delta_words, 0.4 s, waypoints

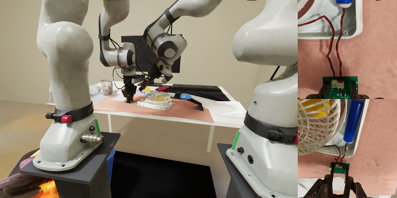R -40 220 832, -59 77 24, -35 2 -94, 41. L -126 316 880, -1 100 1, -48 0 -88, 30. Camera 333, 0 33 94, 100 0 0

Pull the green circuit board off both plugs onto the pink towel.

R right 1 away 1 tipaway 0 open 1 L right 2 down 5 away 1 tipright 1 close 18
